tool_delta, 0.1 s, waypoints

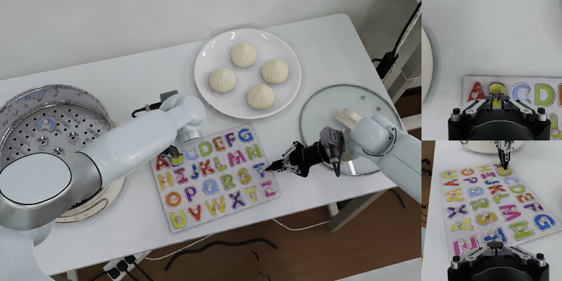R 152 1057 400, -72 70 -1, -2 -1 100, 0. L -97 1042 433, -12 99 12, 93 7 35, 8. Camera 1071, 0 91 42, 100 0 0

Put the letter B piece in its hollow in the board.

R497498501499499501500 L501499501500500500492
